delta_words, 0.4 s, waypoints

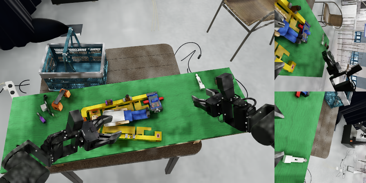R 254 725 456, -38 56 74, 88 -2 47, 62. L -81 701 313, 83 31 47, 51 -8 -85, 62. Camera 937, 0 84 55, 100 0 0

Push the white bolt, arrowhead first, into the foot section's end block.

R right 25 down 5 away 25 cw 9 tipleft 1 open 1 L right 37 up 2 near 2 cw 20 tipleft 22 open 1
